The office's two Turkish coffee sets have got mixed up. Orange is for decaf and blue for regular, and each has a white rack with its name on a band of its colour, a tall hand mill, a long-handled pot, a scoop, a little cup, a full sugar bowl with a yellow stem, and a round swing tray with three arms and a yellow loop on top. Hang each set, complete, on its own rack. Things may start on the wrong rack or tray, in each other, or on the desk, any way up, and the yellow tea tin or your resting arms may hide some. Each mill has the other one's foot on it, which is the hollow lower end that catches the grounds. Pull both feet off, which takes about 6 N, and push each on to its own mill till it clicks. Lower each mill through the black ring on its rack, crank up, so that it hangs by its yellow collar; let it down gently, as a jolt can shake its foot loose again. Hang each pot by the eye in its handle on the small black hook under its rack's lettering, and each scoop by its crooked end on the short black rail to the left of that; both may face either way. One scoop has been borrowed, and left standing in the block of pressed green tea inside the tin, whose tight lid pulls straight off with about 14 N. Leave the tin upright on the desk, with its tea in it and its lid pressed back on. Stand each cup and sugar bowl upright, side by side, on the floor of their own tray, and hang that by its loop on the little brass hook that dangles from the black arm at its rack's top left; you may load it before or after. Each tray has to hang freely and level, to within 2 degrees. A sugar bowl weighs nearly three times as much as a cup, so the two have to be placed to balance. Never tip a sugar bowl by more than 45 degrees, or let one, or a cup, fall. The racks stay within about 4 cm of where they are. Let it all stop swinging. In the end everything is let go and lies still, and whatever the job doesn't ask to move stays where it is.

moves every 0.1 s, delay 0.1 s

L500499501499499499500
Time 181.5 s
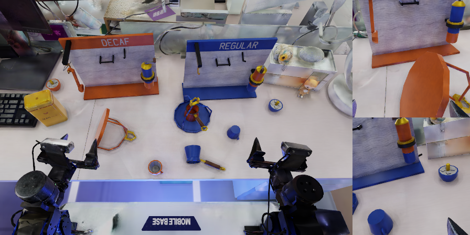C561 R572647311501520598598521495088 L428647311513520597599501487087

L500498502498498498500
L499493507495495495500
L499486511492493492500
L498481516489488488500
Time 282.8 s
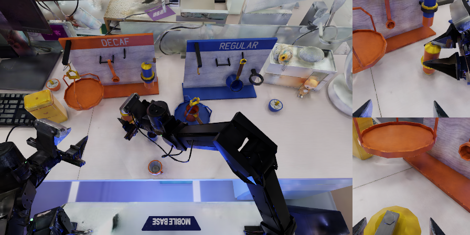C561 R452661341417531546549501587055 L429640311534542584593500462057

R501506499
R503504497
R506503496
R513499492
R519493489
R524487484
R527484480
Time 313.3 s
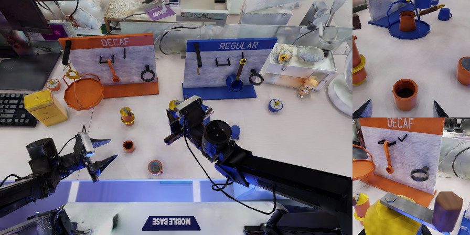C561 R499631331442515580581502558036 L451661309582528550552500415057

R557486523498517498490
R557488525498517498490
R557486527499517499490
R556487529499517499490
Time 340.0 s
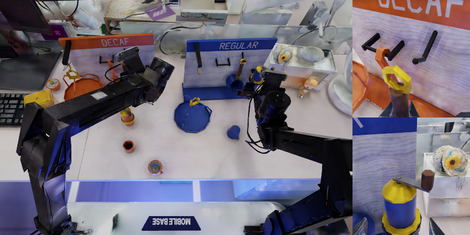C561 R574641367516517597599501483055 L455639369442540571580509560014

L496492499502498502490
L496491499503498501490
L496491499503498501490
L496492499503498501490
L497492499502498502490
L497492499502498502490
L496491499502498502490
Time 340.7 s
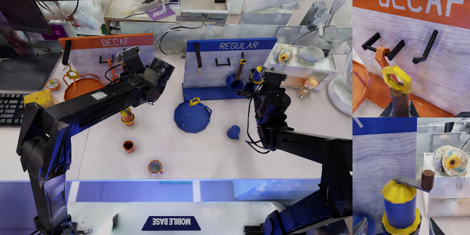C561 R574641367516517597599501483055 L455639369442540571580509560014

L496492499503498501490
L496492501503498501490
L496492502503498501490
L496492505502498502490
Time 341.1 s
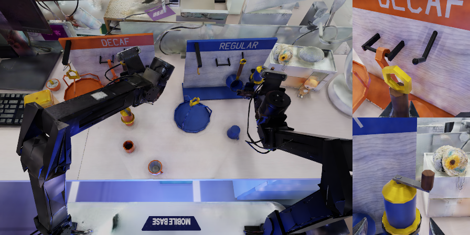C561 R574641367516517597599501483055 L455639369442540571580509560013

L495492509502498502490
L495494511502498502490
L495494511502498501490
L496496511
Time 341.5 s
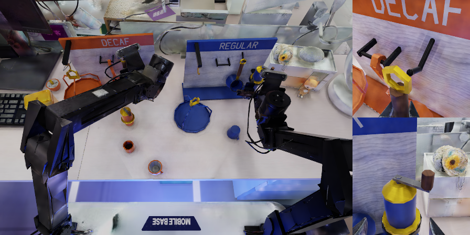C561 R574641367516517597599501483055 L454639372441539571579509561014

L497498510
L498497507
L498497506
L497496506503499501490
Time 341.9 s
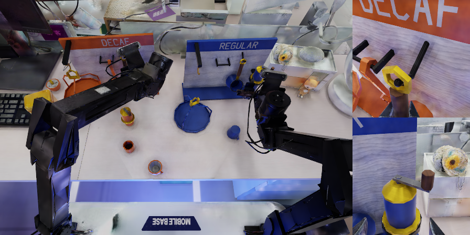C561 R574641367516517597599501483055 L454641376441540570579509561014

L497498506
L497499506
L496501505
L497498503
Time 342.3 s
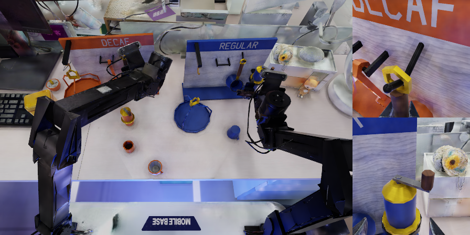C561 R574641367516517597599501483055 L454642378441539571579509561014

L498496501
L498496501
L498496500
L498496500
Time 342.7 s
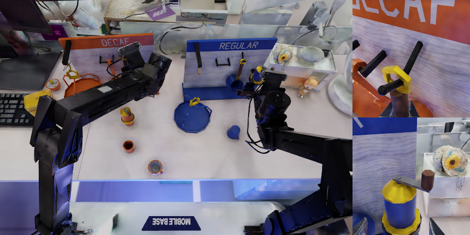C561 R574641367516517597599501483055 L453643378441539571579509561014

L498495500
L498495500
L498495500
L498495500
L498495500
L498495500
L498496500
L498497499
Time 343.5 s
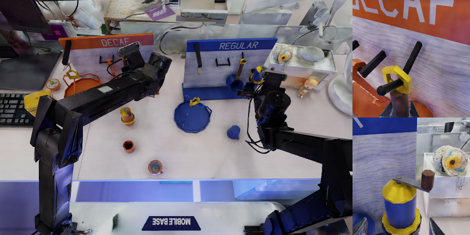C561 R574641367516517597599501483055 L453643378441538571579509561014

L498497499
L498497499
L498497499
L498497499
L498497499
L499498500
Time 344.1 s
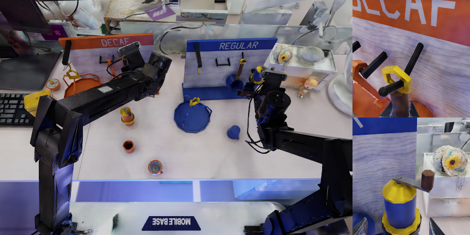C561 R574641367516517597599501483055 L453643378440538571578509562014

L500498500
L499498500
L499498500
L500498500
L499498500
L500498500
L499498500
L499498500
L500498500
L499498500500500500523
L499498500500500500523
L499498500500500499518
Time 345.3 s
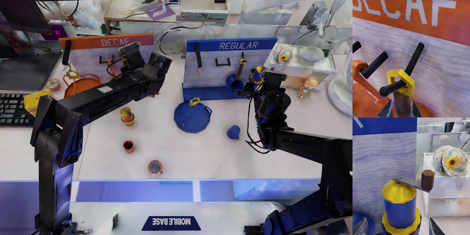C561 R574641367516517597599501483055 L453643378440537571578509562025

hold
hold
hold
hold
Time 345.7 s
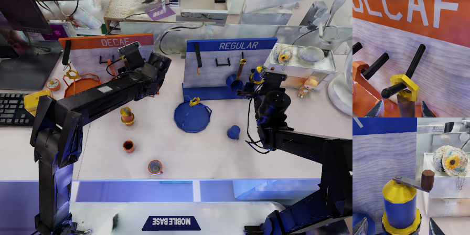C561 R574641367516517597599501483055 L453642378440537571578509562035

L503498498
L504497497
L508493491
L513489485
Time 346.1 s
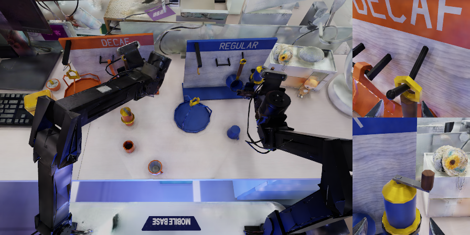C561 R574641367516517597599501483055 L453642377440538570578509562035

L517484473501502500500
L517483465501502501500
L514488455501505500507
L512495447500508500507
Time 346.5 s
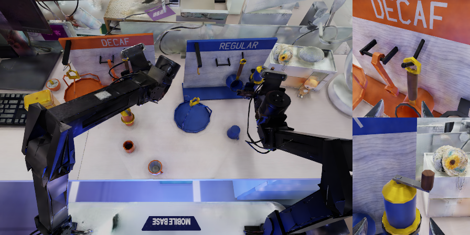C561 R574641367516517597599501483055 L460635365443538573581508558038

L508501442501510499508
L506505441503512498505
L501510441503512498506
L497512441503513498500
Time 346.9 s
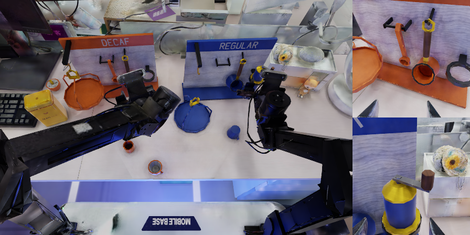C561 R574641367516517597599501483055 L462636341457538582589505545046

L493519448503512498507
L491523455503511498506
L493530477502508499507
L496534494502505500505
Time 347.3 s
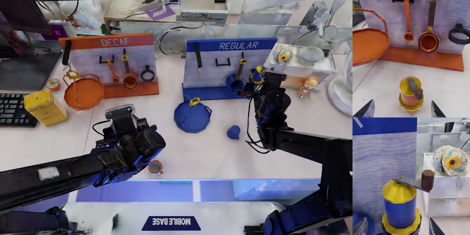C561 R574641367516517597599501483055 L458643325469536588595502532054

L501534510501503500505
L504532517
L505522515
L504515510
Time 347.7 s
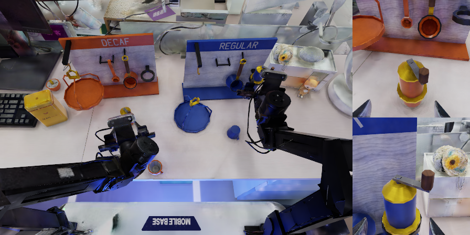C561 R574641367516517597599501483055 L458654327471535589595502530059

L503509505
L502506501
L501504500
L501505499
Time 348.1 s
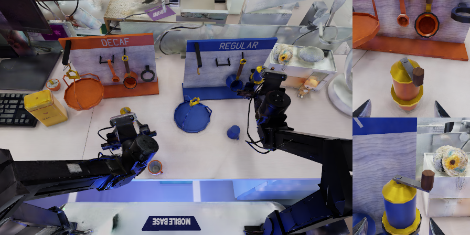C561 R574641367516517597599501483055 L458656329472535589595501530059

L501505499
L501504499
L501505499
L501505499
L501504499
L501504499
L501505499
L501505499
L501504499
L501504499
L501505499
L501505499
L501504499
L501504500
L501505500
L501504499
L501504499
L501505499
L501505499
L501505499
L501505499
L500506502
L499507505
L497509512
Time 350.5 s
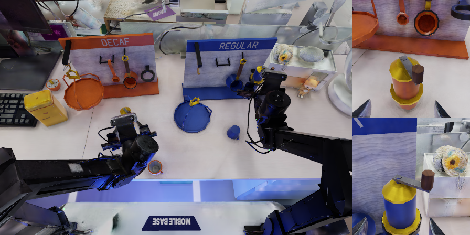C561 R574641367516517597599501483055 L458657330472535589596502529059

L496512518
L498508513
L498506512
L498506513
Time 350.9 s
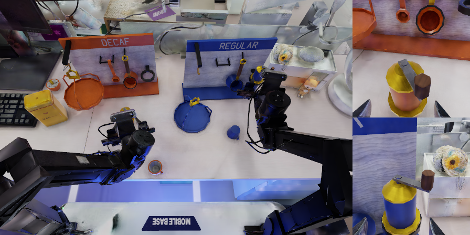C561 R574641367516517597599501483055 L456661335472536589595502530059

L497507514
L499504512
L500502510
L500502509
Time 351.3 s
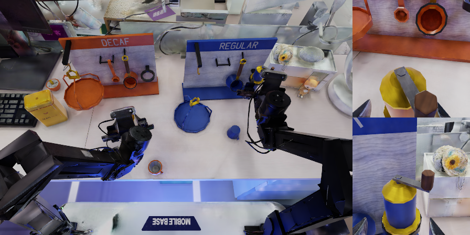C561 R574641367516517597599501483055 L455663339472536589596502530059

L500502508
L500502508
L500502506
L500501505
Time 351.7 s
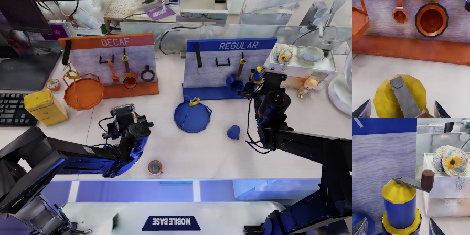C561 R574641367516517597599501483055 L454664341472536589596502529059

L501501505
L501501504
L501501502
L501500501501501500463
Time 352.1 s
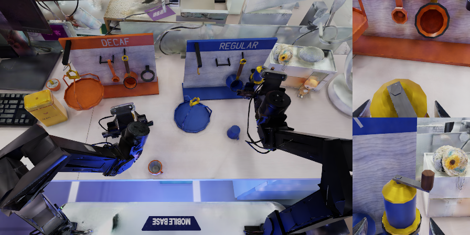C561 R574641367516517597599501483055 L454665342472536589596502529059

L501500501501501500463
L501501501500501500476
L500501501500500500487
L500501500500500500486
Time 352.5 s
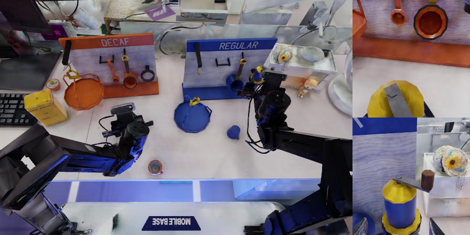C561 R574641367516517597599501483055 L455664343472535590596502529036

L500501500500500500486
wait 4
L500499501
L500497501
L500490501
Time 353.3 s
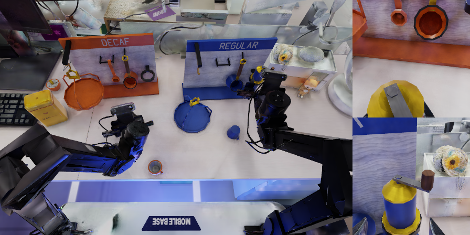C561 R574641367516517597599501483055 L454664343472535590596502529036

L500482501501500499490
L502475494502502499490
L505471487502504499490
L507477468501509500490
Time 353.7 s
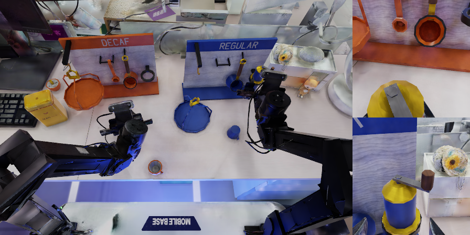C561 R574641367516517597599501483055 L455659341474535590596501527036

L508484454500513501490
L507491451500515501490
L506494455501515500490
L504497468501511500490
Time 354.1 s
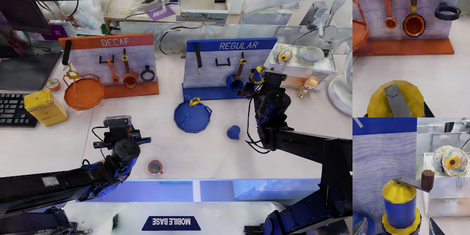C561 R574641367516517597599501483055 L458654325490535593600502510036

L502497481501506500490
L501497492
L500497498
L499496500
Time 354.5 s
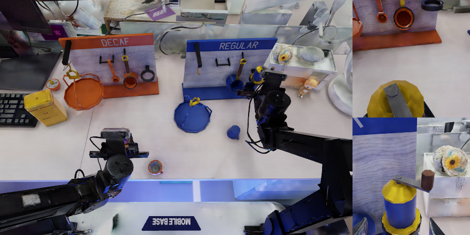C561 R574641367516517597599501483055 L459654318498535593600502501036

L499496501
L499496501
L499496501
L500496500
L500496500
L499496501
L499496501
L499496501
L499496501
L499496501
L500496501
L500496500
L499496501
L499496501
L500496501
L500497501
L499497501
L499496501
L500496501
L500496500
L500497500
L499497501
L499497501
L499498501
L499499502
L499500502
L500502502501500499490
L500502502
